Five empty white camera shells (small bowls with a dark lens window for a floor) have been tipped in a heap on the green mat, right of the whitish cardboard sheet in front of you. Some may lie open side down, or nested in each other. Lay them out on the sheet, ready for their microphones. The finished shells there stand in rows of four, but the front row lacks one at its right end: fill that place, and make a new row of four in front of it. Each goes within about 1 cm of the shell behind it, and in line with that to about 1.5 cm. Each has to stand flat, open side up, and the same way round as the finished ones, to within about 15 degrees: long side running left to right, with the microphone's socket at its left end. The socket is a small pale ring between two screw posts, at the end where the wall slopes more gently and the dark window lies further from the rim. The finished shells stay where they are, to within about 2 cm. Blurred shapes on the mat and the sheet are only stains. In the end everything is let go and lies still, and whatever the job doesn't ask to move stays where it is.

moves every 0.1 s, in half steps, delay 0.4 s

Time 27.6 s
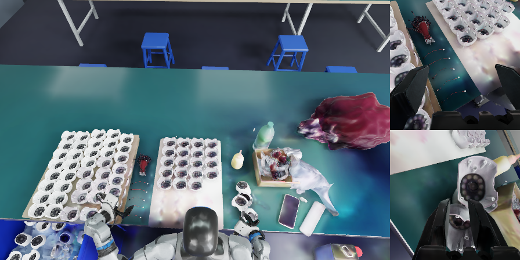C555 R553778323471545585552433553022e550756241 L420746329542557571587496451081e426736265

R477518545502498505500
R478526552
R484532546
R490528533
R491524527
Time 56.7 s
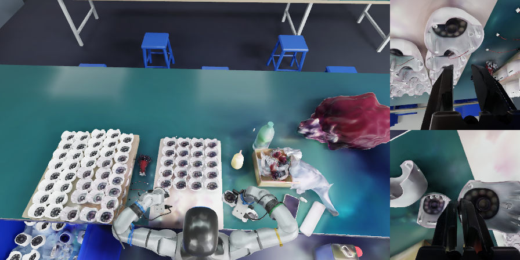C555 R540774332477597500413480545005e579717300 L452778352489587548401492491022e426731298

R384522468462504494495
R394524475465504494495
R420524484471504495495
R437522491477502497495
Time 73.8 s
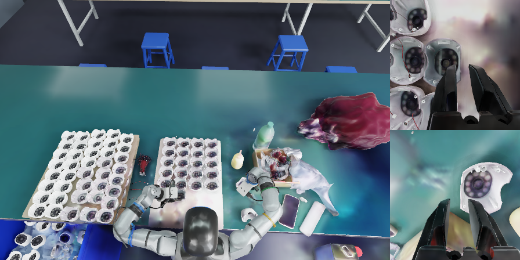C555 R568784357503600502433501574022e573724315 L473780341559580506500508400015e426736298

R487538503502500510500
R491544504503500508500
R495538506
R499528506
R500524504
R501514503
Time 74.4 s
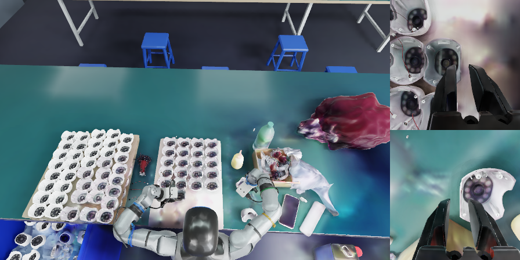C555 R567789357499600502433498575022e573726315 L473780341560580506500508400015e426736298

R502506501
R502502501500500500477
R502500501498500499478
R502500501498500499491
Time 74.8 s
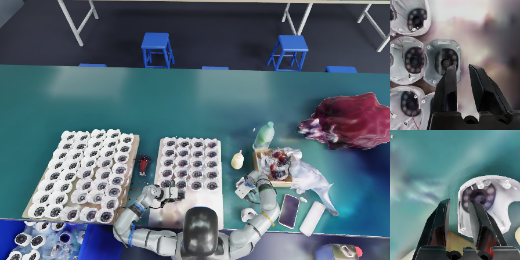C555 R566794357498600503433497574022e572729316 L473780341560580506500508400015e426736298

hold
hold
hold
R500478500
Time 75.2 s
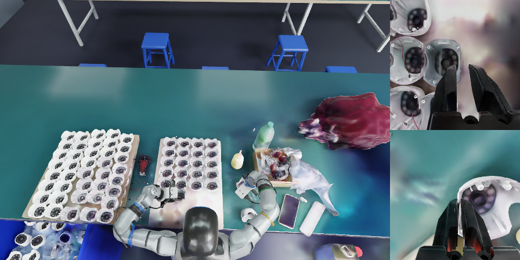C555 R566794358498600502433497574004e572729316 L473780341560580506500508400015e426736298

R500456500
R497448501
R493456501
R492474503
R494486504
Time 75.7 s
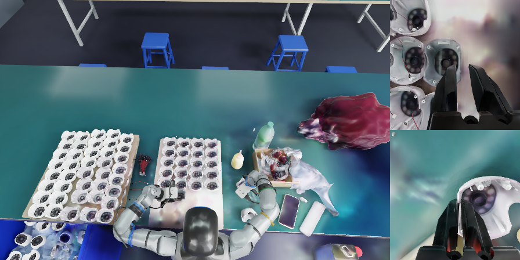C555 R567791358500600502433498575004e572728316 L473780341560580506500508400015e426736298

R496494504
R496494504
R497494505
R497494505
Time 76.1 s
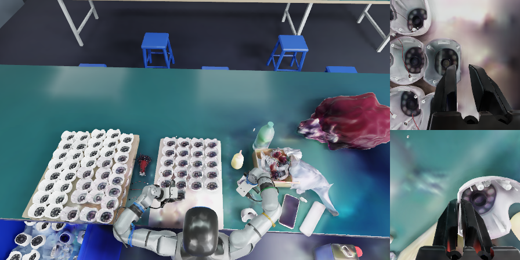C555 R567786357500600501433499575004e573725315 L473780341560580506500508400015e426736298

R497494505
R498496504
hold
hold
hold
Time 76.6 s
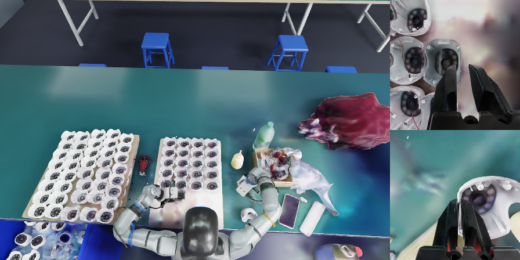C555 R567786358499600501433498574004e573725315 L473780341560580506500508400015e426736298

R488482494502520510497 L470490512
R475466487502540519497 L441478524
R439460474499558538497 L426482532
R406468464496566552497 L429490529
R376478453493570559497 L454498519
R359486447488568559497 L478498509
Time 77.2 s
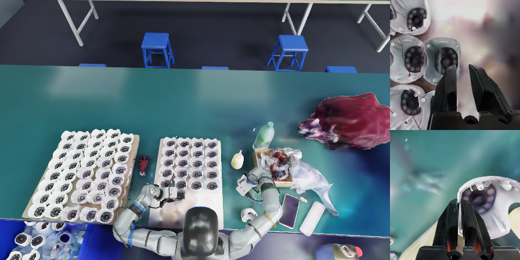C555 R566782357495600504442494581004e575723312 L469779343560580505500507400015e426736297

R352496443484556546497 L494498504
R354500444481548533497 L496498503
R357504450481536506497 L496498503
R364508454479528487497 L498498504
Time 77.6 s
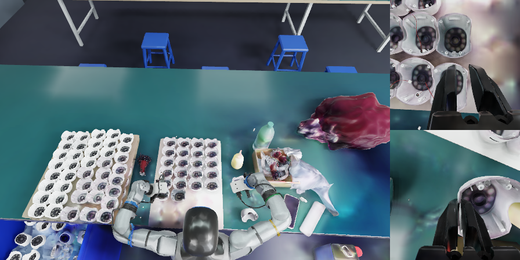C555 R547777351465593511484483597004e578719307 L460778346560579506500507400015e426735297

R387512461480516463497 L498498504
R410514470481510448497
R431516485487504442497
R445520493489504443497
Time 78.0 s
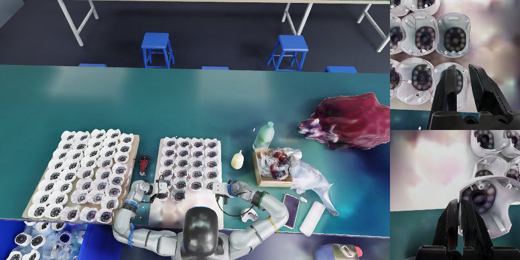C555 R519776344457590512509491599004e570719314 L460778346560580506500507400015e426735297

R464526500494506454497
R471528503497506467497
R490518506499506484497e450498493
R500508509502504492497e480492495
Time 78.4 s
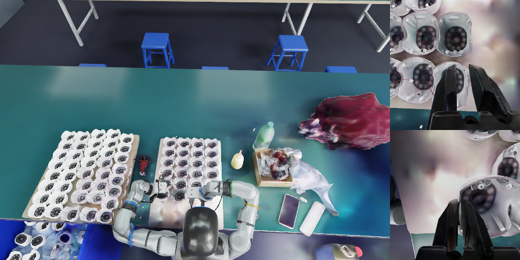C555 R502778339487599504505497600004e545718328 L460777346560580506500508400015e426735297

R507504508
R504506502
R502504501
R502504501
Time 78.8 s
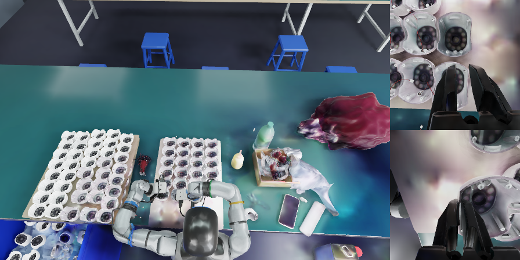C555 R498781339501600503507497600004e530718328 L460777346560580506500508400015e426735297

R501502503
hold
hold
hold
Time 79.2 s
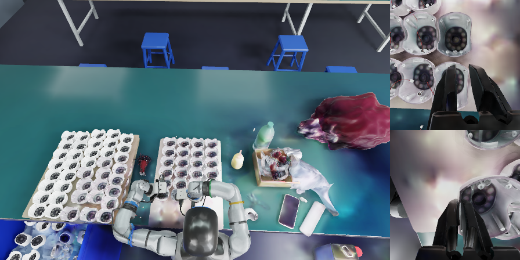C555 R498782339501600502508498600004e530717328 L460777346560580506500508400015e426735297

hold
R495524506
R488548514503502499497
R487552516
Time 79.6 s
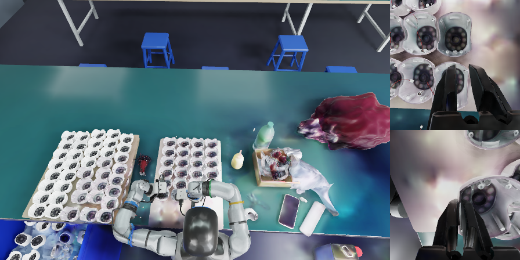C555 R498782339502600502508498600004e529718328 L460777346560580506500508400015e426735297

R492540516
R495528513
R497524510
R498514508
R500508504
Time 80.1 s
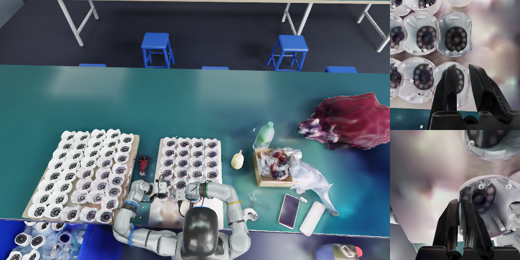C555 R496790340502600503508497600004e527722328 L460777346560580506500508400015e426735297

R502504501501502498514
R503502499498502499513
R504502497498502499509
R502502496
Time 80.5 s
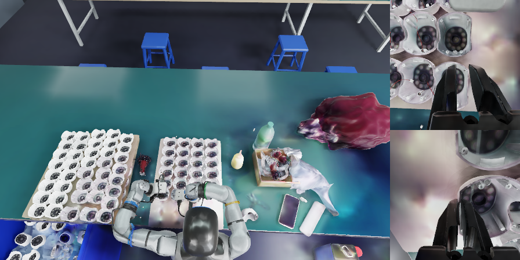C555 R495792342502600503508496600004e525724328 L460777346560580506500508400015e426735297

hold
hold
R501470498
R499438497
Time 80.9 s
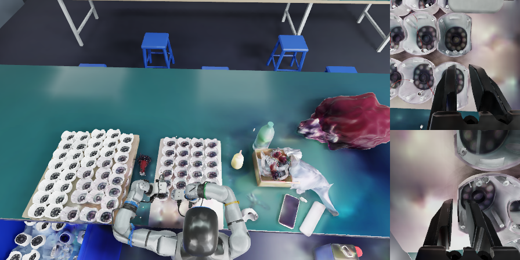C555 R495793342502600503509496600015e525724328 L460777346560580506500508400015e426735297

R528426485494496499540
R557436475487492500540
R599452465479488498530
R619464459477484497511e607446483
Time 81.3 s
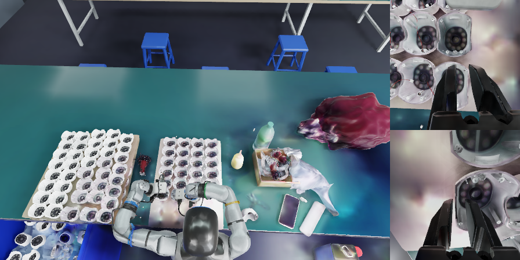C555 R496788343503600505509495599015e528721328 L460777346560580506500508400015e426735297

R634478460479482496500e616454469
R638488458479482496500
R641500457478480495500
R641506459478480495500
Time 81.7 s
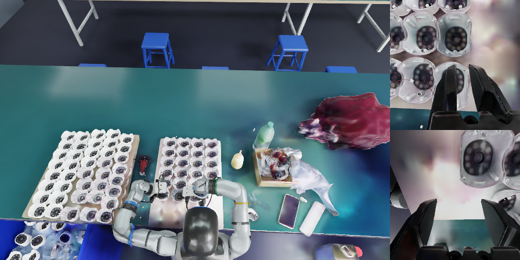C555 R512777339502600494508505600059e541712326 L460777346560580506500508400015e426735297

R632516461479480496500
R622522463479480496500
R595524467481482497500
R576522473483486498500
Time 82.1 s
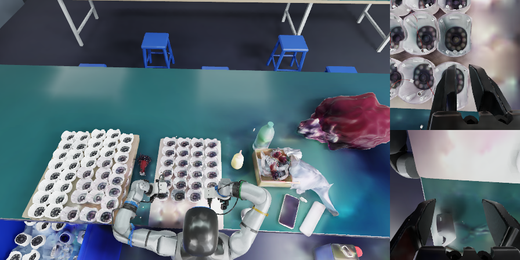C555 R537775332503598482502518598059e561707317 L460777346560580506500508400015e426735297

R543514486492490498500
R519508494496494498500
R504502497
hold
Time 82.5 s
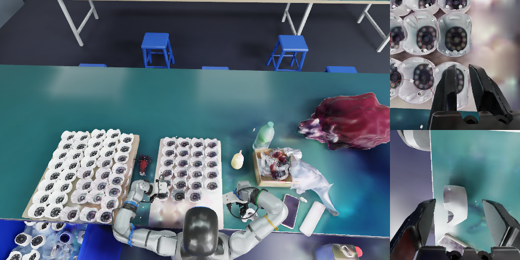C555 R555779327505596472494528596059e572708309 L460777346560580506500508400015e426735297

hold
hold
hold
R496520494500498500500
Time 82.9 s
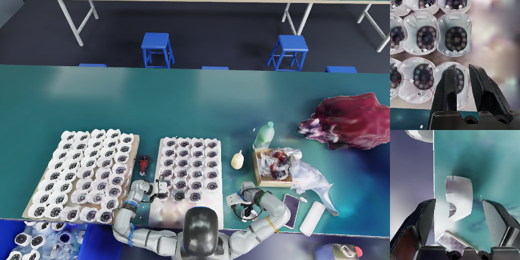C555 R558779326506596471492529595059e574709308 L460777346560580506500508400015e426735297

R494540490501496498500
R495544488
R498538490
R501530494
R501526494
R502514496
R501506498
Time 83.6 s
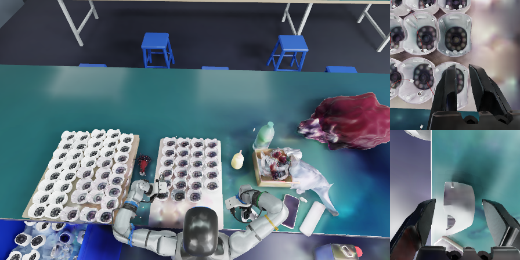C555 R557786324508596472490529595059e573712310 L460777346560580506500508400015e426735297

R500500500500502500466
R500500500500502500466
R500500500500502500479
R500500500500502500488
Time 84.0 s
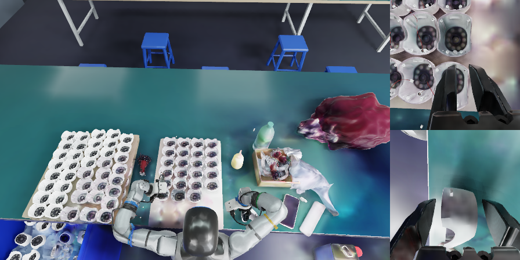C555 R557789323508596472490529595059e573713311 L460777346560580506500508400015e426735297

R500500500500502500488
R500500500500500500488
R500478500
R500454500
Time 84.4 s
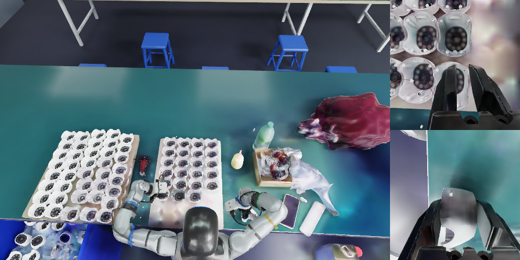C555 R557789323508596472490529595038e573713311 L460777346560580506500508400015e426735297

R499450497
R501460494
R502480496
R501492498
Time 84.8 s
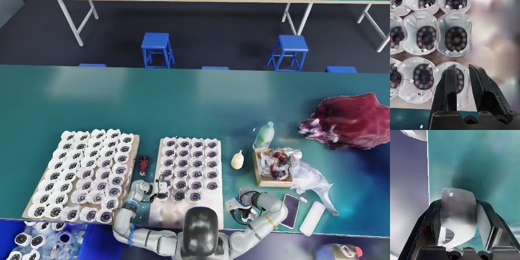C555 R557786324507596473491528596038e573712310 L460777346560580506500508400015e426735297

hold
hold
hold
hold
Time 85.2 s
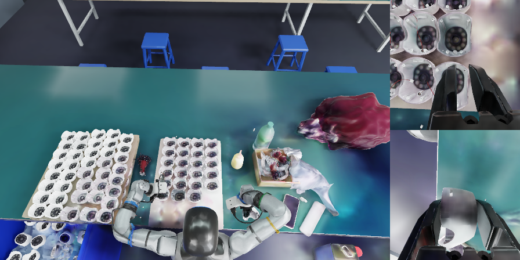C555 R557781323507596472491529595038e574709306 L460777346560580506500508400015e425735297

R483486512513514509490 L513484500505488489506
R466474523529528519490 L528470498512476477506
R437462536541546534490 L549456496517468462500
R420458543545554543490 L564448498522464453500
R408458550545560554490 L580446502527460442500
R403458554543560557490 L589446502529454434500
R400460557539560565490 L590460499524452425500
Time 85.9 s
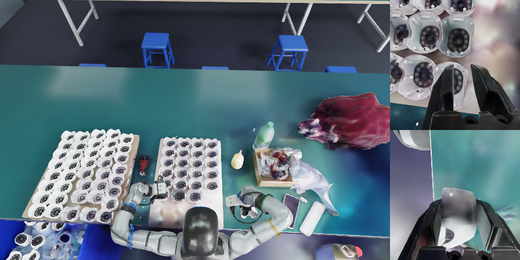C555 R553777327495599486503514599038e576708302 L461776345564575517513511402021e426729294

R395460557537558568490 L587474497520452425500
R395460561533554573490 L578484501517460435500
R395458561531550576490 L571488502515470449500
R401458562528544577490 L552496504510480467500
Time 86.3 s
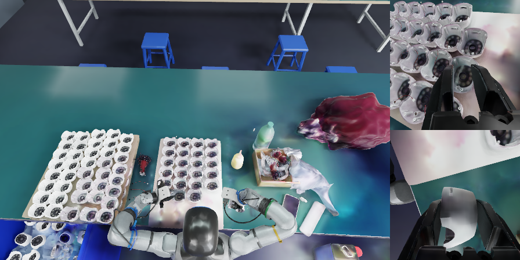C555 R537771336465591520538495592038e578709298 L476767346577544546542519411021e427722291

R409458561527542579490 L541498503509488478500
R413456561526538582490 L521504499505494491500
R417452561526534585490 L512504495
R429446561529530584490 L504506493
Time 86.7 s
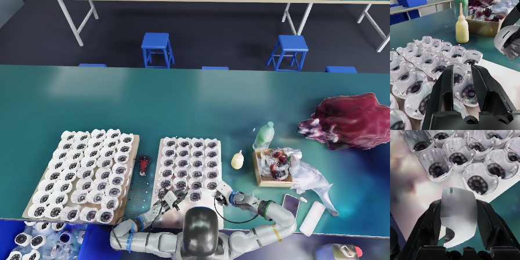C555 R520767346441565548565503576038e578715302 L489764348574509566566507425021e424737290

R440442557528526582490 L505504491
R459446546525518566490 L506502492
R474452538523514552490 L506502492
R490464524516508530490 L504502493
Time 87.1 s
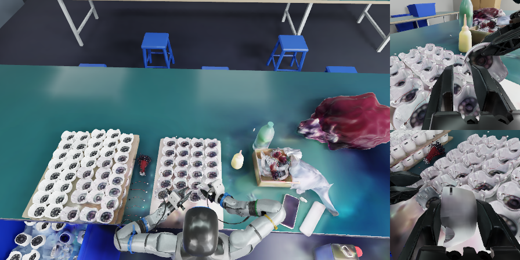C555 R504765354430528566572530563038e574729313 L491764349572504569569506428021e425745290

R498474513511504514490 L502502496
R504480506506502505490
R501484503504500504490
R499486502
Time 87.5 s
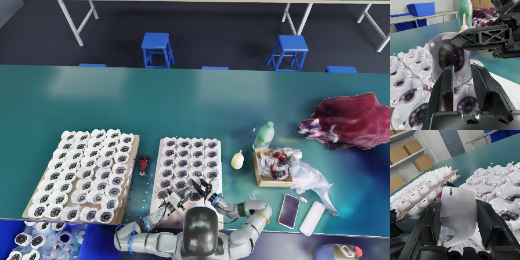C555 R497760360432499573565546561038e567742318 L491764348573504568568506427021e425745290

R499486502
R500490500
R500494500
hold
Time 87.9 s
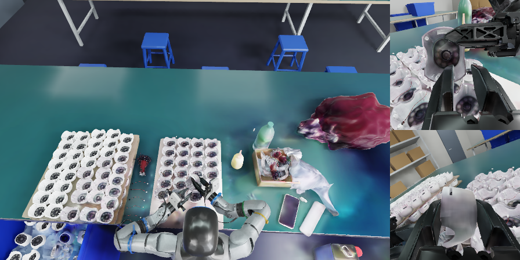C555 R497759360432497574564546561038e567743318 L491764348573504568568506427021e425745290

hold
hold
hold
hold
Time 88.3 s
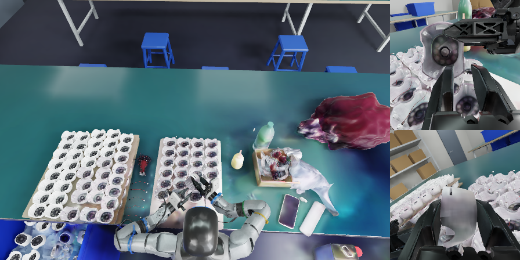C555 R497758361433495574564546562038e567743318 L491764348573504568568506427021e425745290

L512500506498500504500
L526500515496498507500
L535502524496500507500
L537508530496500504500
L529510528496498504500
L521512524496498504500
L509510513
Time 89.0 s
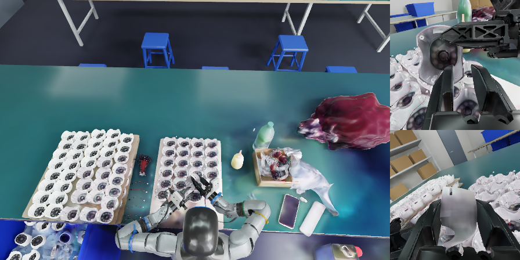C555 R497758361432495574564546562038e567743318 L495763350573505568568508427021e427748293

L503506508
L498502504497498501478
L501498503498500499478
L502496501500500500492
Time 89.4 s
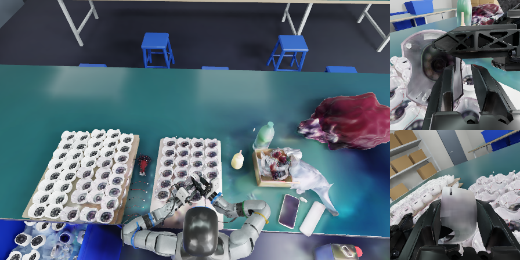C555 R497758361432495574564546562038e567743318 L500764354573507568568507427021e429752297

L503496499
L503496499
L503496499
R498500499501500498522
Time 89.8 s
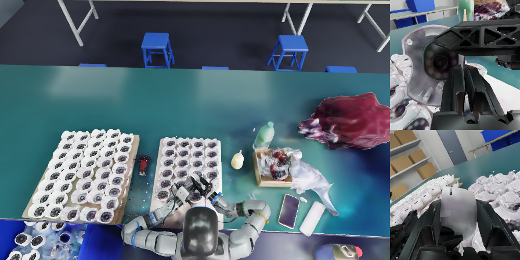C555 R497758361433495574564546561038e567743318 L499765354572508569569507428004e429753297

R498502499501500498522
R498500499500500500515
L496500503
hold
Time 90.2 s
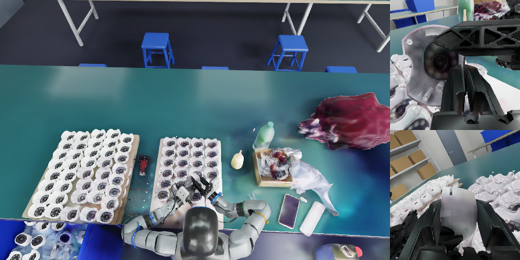C555 R497758361433495574564547561044e567743318 L500765354573509568568507427004e429753298

hold
hold
R521502477
R543504455
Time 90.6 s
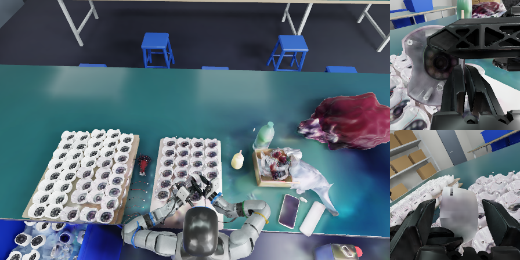C555 R497758361433495574564546562059e568743317 L500765354573508568568507427003e429752298

R570504446500510500523 L496506485494506517496
R582504452500522500523 L495510466486514533496
R609500475502542501513 L514514455479524550496
R630496492504558502500 L532518454474532556496
R642494511504566502500 L547530456468536564496
R644488521504568502500 L548548455462538571496
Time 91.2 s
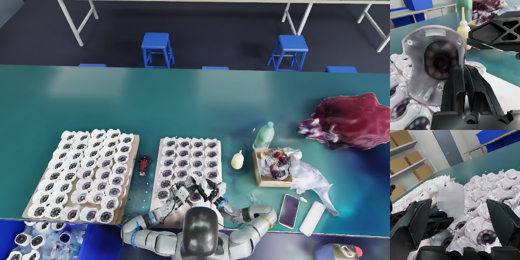C555 R509759354439496579569546556080e574743310 L498765352573517566565512425003e429749300

R639492530502568501500 L552564455457544577496
R633496529502568501500 L549574460456546583496
R607498523500558500500 L539576468457546577496e628466587
R587500515500548500500e499498502 L525576477461540568496
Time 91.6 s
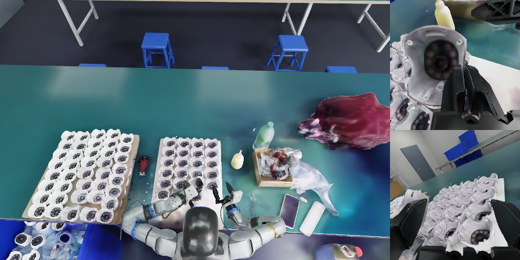C555 R534759355474495596585546525081e580743302 L508764346575548546541521411003e435741312

R548502506499528497500 L511560496473526549496
R522504500499512497500 L506540505485518535496
R506508496 L498522508493508519496
R504508497 L498508508498504508496
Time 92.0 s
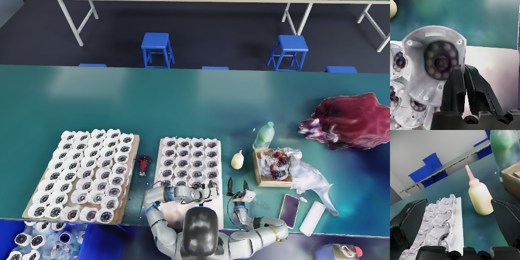C555 R553758360510495599588546493081e581742299 L519775338555583507502507400003e454736329

R504508497 L498500508
R504508497 L500496509
R504506497 L502496510
R503504499 L503494508
